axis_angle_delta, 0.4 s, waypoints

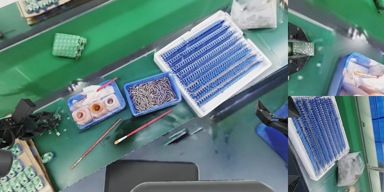R 369 -337 222, 78 20 -59, 24 -97 -1, 108. L 273 435 18, 39 -31 -87, -61 -79 0, 29. Camera 161 56 854, 27 2 -96, 8 -100 0

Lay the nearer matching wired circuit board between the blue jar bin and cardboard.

left position: 0.0 0.0 0.0; rotation: 0.16 -0.13 -0.98 0.1; gripper: 4.6
